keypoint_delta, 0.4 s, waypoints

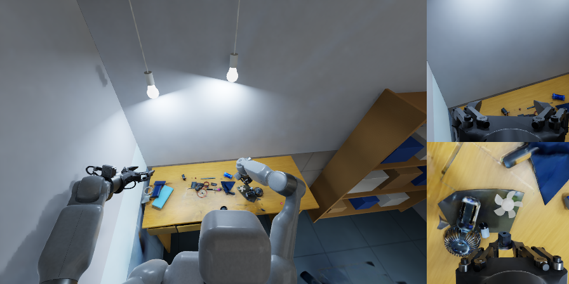R 268 1135 714, 25 94 22, -60 -3 80, 23. L -315 694 503, 24 59 77, 96 -3 -27, 89. Camera 1212, 1 71 70, 100 -1 0

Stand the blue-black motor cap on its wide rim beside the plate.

R536482484447513498463503496
